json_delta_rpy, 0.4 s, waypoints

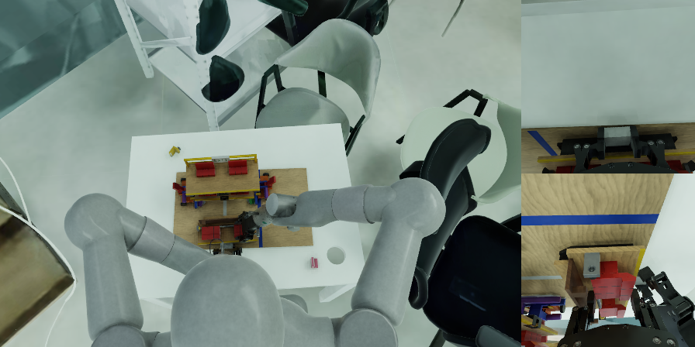R 351 14 70, 1 51 -86, -100 0 -1, 43. L 299 57 25, 43 -1 -90, 1 100 -1, 30. Camera 18 -35 1278, 40 -2 -92, -7 -100 -1

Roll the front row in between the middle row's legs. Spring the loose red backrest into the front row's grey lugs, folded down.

{"right": {"position": {"x": -0.2, "y": -0.3, "z": -0.1}, "rotation": {"roll": -0.1, "pitch": 0.0, "yaw": 0.0}, "grip": 0.77}, "left": {"position": {"x": 0.0, "y": 2.6, "z": -1.1}, "rotation": {"roll": 0.4, "pitch": 0.1, "yaw": 0.3}, "grip": 0.00}}
